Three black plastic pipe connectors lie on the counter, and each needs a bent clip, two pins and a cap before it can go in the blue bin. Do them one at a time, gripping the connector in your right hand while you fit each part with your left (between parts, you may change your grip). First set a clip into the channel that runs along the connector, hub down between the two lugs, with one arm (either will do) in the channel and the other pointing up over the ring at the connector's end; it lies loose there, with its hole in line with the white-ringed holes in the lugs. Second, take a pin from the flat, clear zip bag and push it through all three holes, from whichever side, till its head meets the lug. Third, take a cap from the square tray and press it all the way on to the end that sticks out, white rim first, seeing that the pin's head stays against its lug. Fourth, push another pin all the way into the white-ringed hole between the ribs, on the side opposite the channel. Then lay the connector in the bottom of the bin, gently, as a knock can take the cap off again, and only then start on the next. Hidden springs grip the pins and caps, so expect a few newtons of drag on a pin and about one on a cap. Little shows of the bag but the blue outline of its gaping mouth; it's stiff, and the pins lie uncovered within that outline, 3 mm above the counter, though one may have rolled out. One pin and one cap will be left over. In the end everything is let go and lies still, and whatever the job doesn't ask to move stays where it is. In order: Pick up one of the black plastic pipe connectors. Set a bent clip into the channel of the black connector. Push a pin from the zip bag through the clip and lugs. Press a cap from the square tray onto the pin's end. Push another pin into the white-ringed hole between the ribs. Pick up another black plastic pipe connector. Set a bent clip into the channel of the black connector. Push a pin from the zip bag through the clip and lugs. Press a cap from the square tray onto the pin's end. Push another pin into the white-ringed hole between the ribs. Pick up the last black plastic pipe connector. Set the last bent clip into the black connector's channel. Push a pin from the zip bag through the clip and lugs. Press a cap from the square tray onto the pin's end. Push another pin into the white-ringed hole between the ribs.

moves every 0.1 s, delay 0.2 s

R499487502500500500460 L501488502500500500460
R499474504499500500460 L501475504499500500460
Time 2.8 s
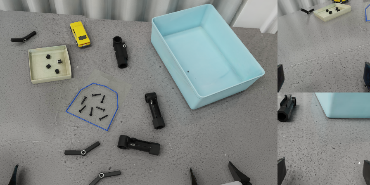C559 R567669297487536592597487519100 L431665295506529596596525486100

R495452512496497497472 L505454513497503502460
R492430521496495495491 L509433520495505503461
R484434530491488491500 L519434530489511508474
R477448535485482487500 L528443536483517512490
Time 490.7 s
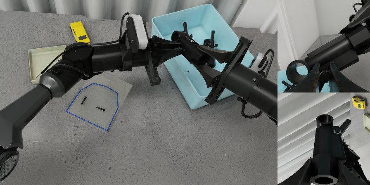C559 R544607342429514569476587457030 L537614351597499522522513403010

L504504501
L502502500
L500501500
L499500499
hold
L499500499
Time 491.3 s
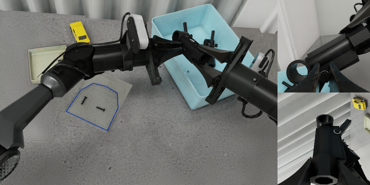C559 R545607342429514569476587457030 L537614351597499522522513403010

hold
hold
hold
hold
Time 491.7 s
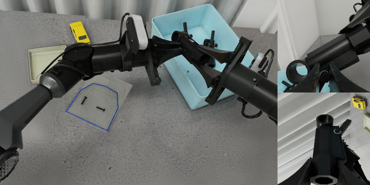C559 R544607342428514568476587457030 L537614351597499522522513403010

L500500500500500500532
L500500501500500500532
L492498499500500500523
L481496500500499500505
L467491500500497500500
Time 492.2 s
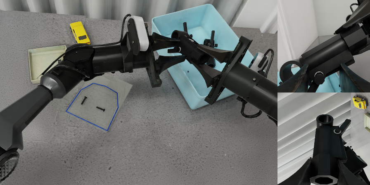C559 R544606342428514568475587457030 L537614349598499521521512403038

L457486501501495499500
R502500501 L460482518501484497500
R502501501 L467481534500474495500
R501506500503500493490 L470489548497465497500
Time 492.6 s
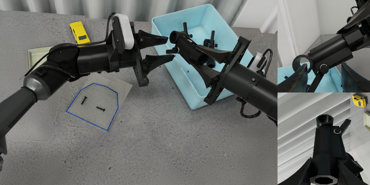C559 R543606341428514567476587456030 L528611349597500525525511404040

R501511500506498488490 L468498553493461499500
R500519499510495478490 L466512546488462503500
R499525497513493472490 L465522538485464506500
R499531496515490467490 L464534525482468510500
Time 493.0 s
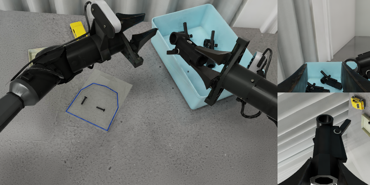C559 R543608341427516567483590459030 L516608363580499559559507420040

R500533496516489466490 L465542515479472513500
R502535496516487465490 L469551500476478516500
R503537497516486466490 L472556489473482518500
R504538496515485466490 L478561475471490520500
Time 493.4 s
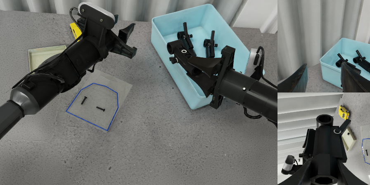C559 R542615339427529562518596477030 L503619371551523583586497448040

R505539496515484467490 L482561467471494520500
R506538496514483467490 L486559460473499519500
R507538496514483467490 L489558457474502518500
R509537495514482468490 L492553460478504516500
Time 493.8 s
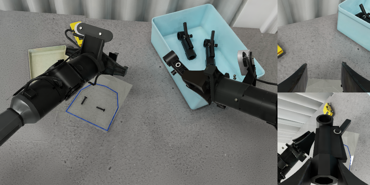C559 R543624336429543556553585502030 L495640360531561573593495464040

R510537495514481468490 L493549464481506514500
R511536495513479469490 L495544473486506511500
R512535495513478470490 L495540481491506510500
R513533495511479472490 L496533492496504508500
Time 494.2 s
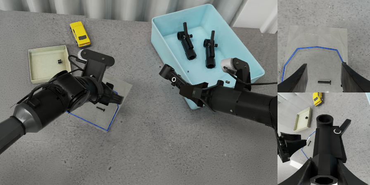C559 R544633333434557549574560530030 L492657344523584549593495464040

R512531495510480474490 L497528499499504507500
R512528496508483478490 L498520505502503505500
R511526497507485481490 L499514508503503504500
R510522498505489485490 L499511509504503504500
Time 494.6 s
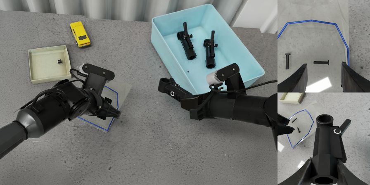C559 R547641330440568542576532557030 L491664338521589541592495462040

R509520499503491487490 L499510509504503505500
R508516501501496492490 L499509510504503505500
R507513502500499495490 L499509510504503505500
R506511503499501497490 L499509510504503505500
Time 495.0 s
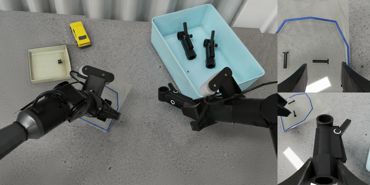C559 R548645328444573539570517569030 L491666337522589540592494462040

R506511503498502497490 L499508510504503505500
R506511503498502497490 L499508510504503505500
R505511503498502498490 L499509510504503505500
R505510504498502498490 L499509510504503505500
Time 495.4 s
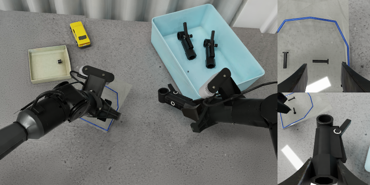C559 R549645328444574538569515571030 L491666337522589540592494462040

R505510504498502498490 L499509510504503505500
R505510504498502498490 L499508510504503505500
R505509503499502498490 L499509510504503505500
R505509503499502498490 L499507509503503504500
R505508503499502498490 L498506508503503504500
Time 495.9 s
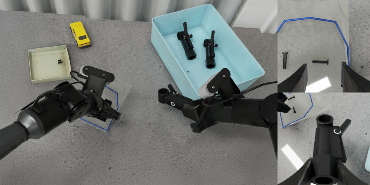C559 R549646328445574538569515571030 L491666338522589541592495462040

R505507503499502498490 L498506508503502504500
R505507503499502498490 L498506508503502504500
R504507503 L498506508503502504500
R504507503 L498506508503502504500
R504506504 L498506508503502504500
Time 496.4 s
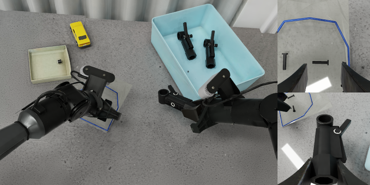C559 R549646328445575537569515571030 L491666338522589541592495462040

R505506504 L498506508503502504500
R505506504 L498506508503502504500
R504506503 L498506508503502504500
R504506503 L499505507503502503500
R505506504 L499502505502501502500
R505506503 L499501503
R505506503 L499500501
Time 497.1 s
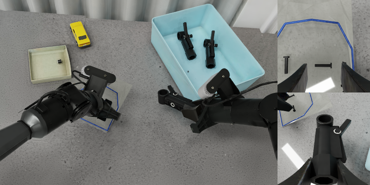C559 R549646328445575537569516571030 L491668339520589542592498460040

R505506503
R505506503 L500504502
R505506504 L500508503
R504505503 L501513504
R503504503 L501517504
R502503502 L500517504
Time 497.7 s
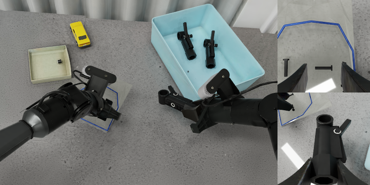C559 R549647328445575537569515571030 L491669340520588542592499460040

R502502502 L500515504
R502502502 L499511503
R502502502 L498508503
R502502502 L498505502
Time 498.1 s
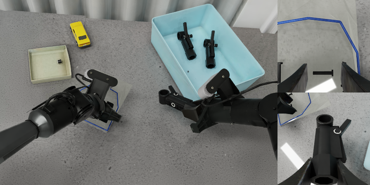C559 R549647328446575537569515571030 L492674341520588542591499459040

R502502502 L497503502
R502502501 L497502501
L497501501
L497501501
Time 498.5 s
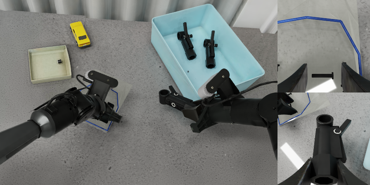C559 R550647328446576537570515570030 L492675341520588542591499459040

L497501501
L497501501
L497501501
L497501501
L497501501
L497501501
L498501501
L498501500
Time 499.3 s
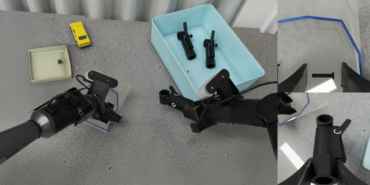C559 R550648328446576537570515570030 L492675341520588542591499459040

hold
L499501500500500501460
L499501500500500501460
L498501499500500501475
L498501499499500500478
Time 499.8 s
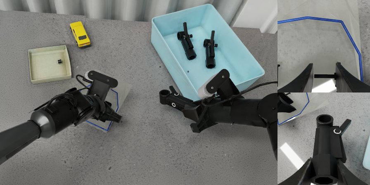C559 R550648328447576538570515570030 L492675342520588543591499460025

L499501499499500500478
L499501499499500500478
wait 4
L498495500499503502490
L496490500498507504490
L495489500496514507490
L496490501495520508490
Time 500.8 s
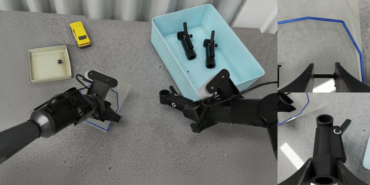C559 R550648328447576538570515570030 L492675342520589542591500458024

L498493500494526507490
L500498498493530507490
L503499497494532504490
L505498496495533501490
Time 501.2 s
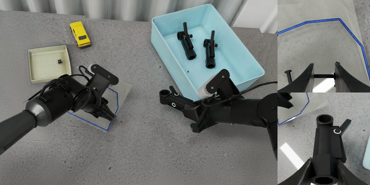C559 R550648328447576538570515570030 L490673343521592533579504439024

L508496496496535498490
L510494496497535496490
L512492496498534493490
L513491495499532491490
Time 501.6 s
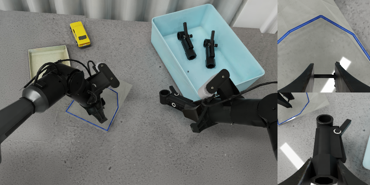C559 R550648328447576538570515570030 L490673343528594519552502414024

L512491494500527491490
L512491493500523491490
L511493493500517491490
L511495493499512492490
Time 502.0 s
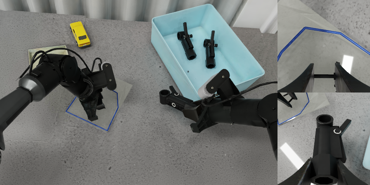C559 R550648328447576538570515570030 L491673344538592509521501402024

L510495492497507494490
L509494491496504495490
L508493492496502495490
L508492492496501495490
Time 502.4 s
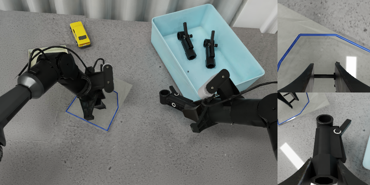C559 R550648328447576538570515570030 L492673344543590507508503400024

L508492492496501496490
L508492491496501496490
L508493491496501496490
L508493491496501496490
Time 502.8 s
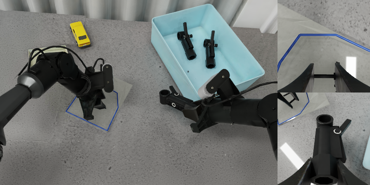C559 R550648328447576538570515570030 L492673344543590506508503400024

L508493491496501496490
L508493491496501496490
L508493491496501496490
L507493492496500496490
L507493492496500496490
L506493493496500497490
L506494493497501497490
L505494493497501497490
L505494494497501497490
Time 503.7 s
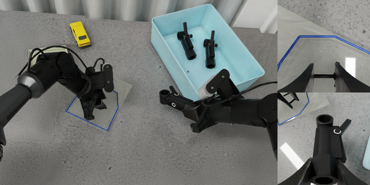C559 R550648328447576538570515570030 L493673344544590506508503400024

L505494493497501497490
L505494493497501497490
L505494494497500497490
L505494494497500497490
L505494494497500497490
L505494493497501497490
L505495493497501497490
L505495494498501498490
L504495496
L503495496
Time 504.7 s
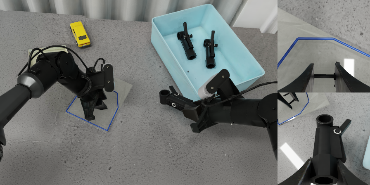C559 R550648328447576538570515570030 L493673344545589505508501400024

L503495496
L503498497
L503501497
L503504497
L503508496
L503508497
L503507497
L503504498
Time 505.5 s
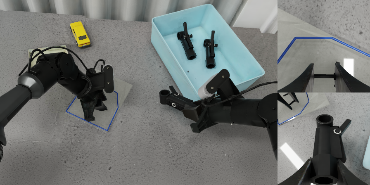C559 R550648328447576538570515570030 L493674343545589504508501400024

L503502498
L503500497
L503500497
L503500497
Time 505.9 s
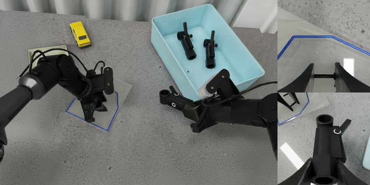C559 R550648328447576538570515570030 L493675343545589504508501400024

L503500497
L503500497
L503500497
L502500498
L502500498
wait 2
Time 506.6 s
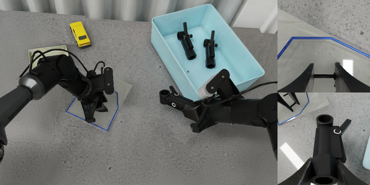C559 R550648328447576538570515570030 L494675343546589504508500400024

L501500499500500500514
L501500499500500500514
L496493496498497502512
L492486493496493504500
L489484489493485509500
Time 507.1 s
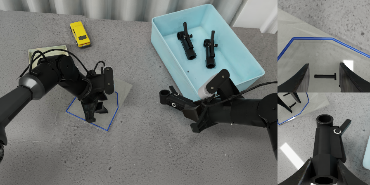C559 R550648328447576538570515570030 L494675343546589504509500400036

L488482486492478512500
L490483486494472514500
L491484488496469514500
L491486492499467514500
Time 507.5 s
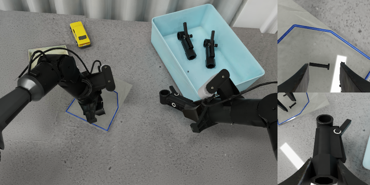C559 R550648328447576538570515570030 L491673340537593504526494404037

L490488495501466513500
L490489498505465511500
L490488501507464509500
L491490504510464507500
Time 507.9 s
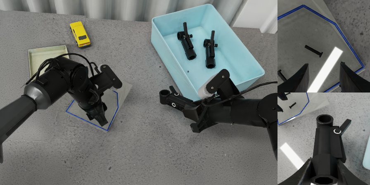C559 R550648328447576538570515570030 L490670336520597511559496419037

L492491507513465505500
L495491508516466503500
L497491510518467501500
L500490512520469498500
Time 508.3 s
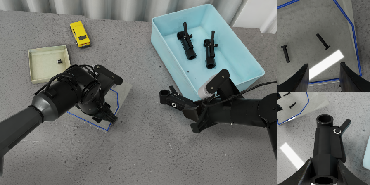C559 R550648328447576538570515570030 L488669335506597522586506449037

L502490513521471496500
L505490513521475494500
L507490512521479493500
L507490512519484493500
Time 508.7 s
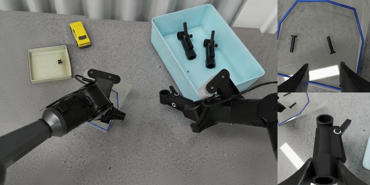C559 R550648328447576538570515570030 L490669335498593536598509484037

L507490511518488494500
L505492511515492496500
L503494511513496498500
L501493511510499500500
